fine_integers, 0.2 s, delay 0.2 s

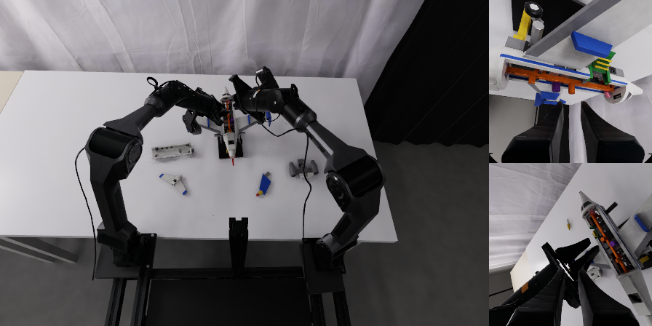R 396 -5 270, 54 56 -63, -33 -55 -77, 16. L 441 41 168, 35 -60 -72, 86 51 0, 20. Camera -191 -29 918, 49 -1 -87, 2 -100 2
39628,-525,27001,-21864,7124,-4812,1611,44060,4085,16771,12016,21089,-4895,1990

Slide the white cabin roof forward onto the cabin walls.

39636,-543,27010,-21865,7113,-4837,1639,43658,4986,16759,12120,21083,-4862,3220
